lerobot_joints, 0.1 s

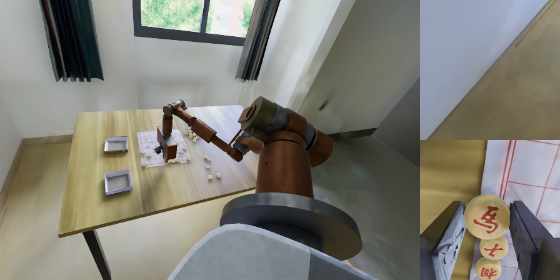R joints 121 -51 -78 -71 41 101 -61, 575 -650 45, 0 0 -100, 83 -55 0, 22. L joints 73 98 -94 -82 10 45 -17, 610 472 -73, 65 2 -76, 2 -100 -1, 84. Base. Head -62 45. Camera 140 -46 778, 27 -74 -61, -87 -46 17
{"right_j1.pos": 121.4, "right_j2.pos": -51.5, "right_j3.pos": -78.1, "right_j4.pos": -70.7, "right_j5.pos": 40.8, "right_j6.pos": 101.4, "right_j7.pos": -61.2, "right_grip.pos": 27, "left_j1.pos": 73.3, "left_j2.pos": 97.6, "left_j3.pos": -94.0, "left_j4.pos": -81.6, "left_j5.pos": 9.8, "left_j6.pos": 45.3, "left_j7.pos": -17.2, "left_grip.pos": 100, "forward.pos": 0.0, "left.pos": 0.0, "turn_left.pos": 0.0, "pan.pos": -61.7, "tilt.pos": 45.0}

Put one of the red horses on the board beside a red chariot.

{"right_j1.pos": 127.7, "right_j2.pos": -54.9, "right_j3.pos": -79.8, "right_j4.pos": -67.6, "right_j5.pos": 36.5, "right_j6.pos": 102.0, "right_j7.pos": -54.3, "right_grip.pos": 14, "left_j1.pos": 73.3, "left_j2.pos": 97.6, "left_j3.pos": -94.0, "left_j4.pos": -81.6, "left_j5.pos": 9.8, "left_j6.pos": 45.3, "left_j7.pos": -17.2, "left_grip.pos": 99, "forward.pos": 0.0, "left.pos": 0.0, "turn_left.pos": 0.1, "pan.pos": -61.7, "tilt.pos": 45.0}
